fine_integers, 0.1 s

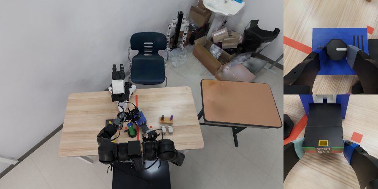R 243 -67 29, 82 36 -45, 41 -91 0, 54. L 360 -13 94, 28 -63 -72, -91 -41 0, 30. Camera -182 -38 1380, 51 0 -86, -4 -100 -2
24267,-6735,2915,-24469,-5211,-15099,5388,35993,-1252,9410,21733,-14134,8739,3002

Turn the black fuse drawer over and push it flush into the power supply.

24759,-6433,2918,-24417,-5267,-15059,1283,35975,-1270,9404,21728,-14128,8742,0
